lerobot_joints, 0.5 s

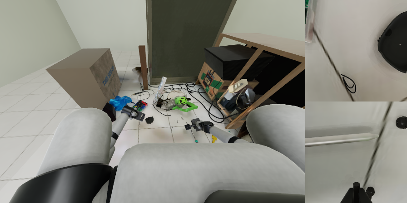R joints -1 45 -27 -84 -61 10 -40, 463 -343 29, 33 -16 -93, 93 23 29, 4. L joints 4 28 -14 -110 8 61 -16, 510 176 131, 44 -22 -87, -44 -90 0, 89. Torso joints 48. Base. Camera 63 58 771, 70 0 -71, 0 -100 0
{"right_j1.pos": -0.6, "right_j2.pos": 44.6, "right_j3.pos": -27.0, "right_j4.pos": -84.4, "right_j5.pos": -61.2, "right_j6.pos": 10.2, "right_j7.pos": -40.5, "right_grip.pos": 4, "left_j1.pos": 4.0, "left_j2.pos": 28.3, "left_j3.pos": -14.0, "left_j4.pos": -109.7, "left_j5.pos": 8.1, "left_j6.pos": 60.5, "left_j7.pos": -15.9, "left_grip.pos": 98, "t1.pos": 47.5, "forward.pos": 0.0, "left.pos": 0.0, "turn_left.pos": 0.0}

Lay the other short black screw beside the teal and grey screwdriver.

{"right_j1.pos": -2.1, "right_j2.pos": 40.2, "right_j3.pos": -25.9, "right_j4.pos": -77.7, "right_j5.pos": -63.3, "right_j6.pos": 7.4, "right_j7.pos": -38.6, "right_grip.pos": 0, "left_j1.pos": 4.0, "left_j2.pos": 28.3, "left_j3.pos": -14.0, "left_j4.pos": -109.7, "left_j5.pos": 8.1, "left_j6.pos": 60.5, "left_j7.pos": -15.9, "left_grip.pos": 100, "t1.pos": 47.5, "forward.pos": 0.0, "left.pos": -0.1, "turn_left.pos": 0.0}
